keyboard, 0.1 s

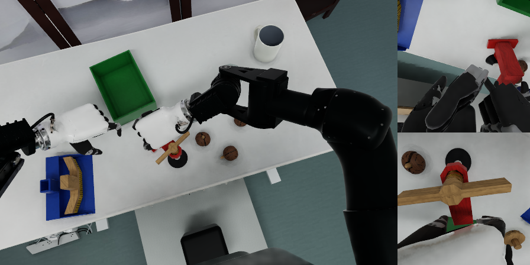R -115 688 190, -15 97 19, -79 -1 -61, 54, tips -18 130 189, -12 191 188, -25 143 149, -46 147 143, -68 151 138. L -231 667 159, 35 87 -36, 71 0 70, 57, tips 43 107 189, 42 196 191, 49 130 148, 69 135 140, 89 138 129. Camera 810, 0 96 27, 100 0 0

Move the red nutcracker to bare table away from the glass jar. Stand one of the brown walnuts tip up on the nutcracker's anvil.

R> d9 r6 w12 k3 e4 j2 z7 index 0 1 0 L> x1
